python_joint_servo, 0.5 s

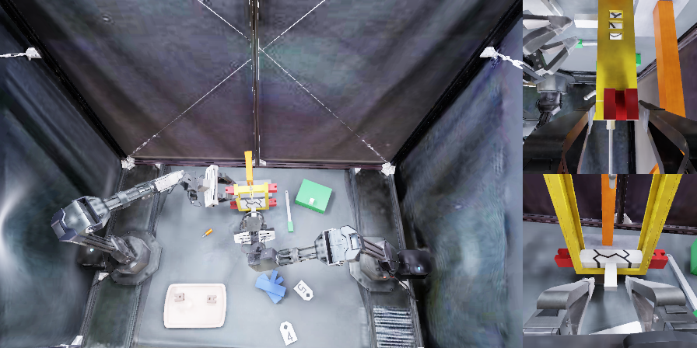R joints 4 35 2 111 -75 -57, 154 7 73, 90 7 -43, 10 -99 4, 39. L joints 43 -6 30 127 -36 73, 217 76 198, 7 -77 -64, 100 9 0, 42. Camera -241 -32 1236, 45 1 -89, 2 -100 0
right.servo_j([0.072, 0.604, 0.038, 1.934, -1.310, -1.001])
right.gripper.move(0.039)
left.servo_j([0.747, -0.107, 0.522, 2.218, -0.628, 1.276])
left.gripper.move(0.042)

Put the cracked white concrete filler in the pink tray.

right.servo_j([0.045, 0.618, 0.052, 1.905, -1.274, -0.976])
right.gripper.move(0.040)
left.gripper.move(0.000)
